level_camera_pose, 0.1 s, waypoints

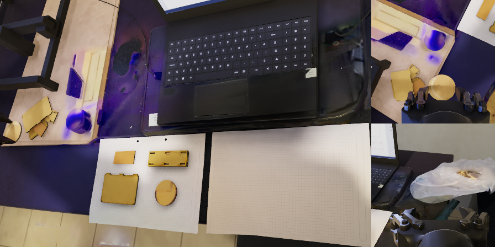R 157 539 122, -6 59 81, 100 -1 9, 89. L -780 551 287, -9 100 2, 33 5 -94, 56. Camera 716, -45 83 34, 88 48 0
R539635280494559581600499509089 L305638322491600502533505406056

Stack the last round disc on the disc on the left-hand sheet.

L343650324491599509514510402046
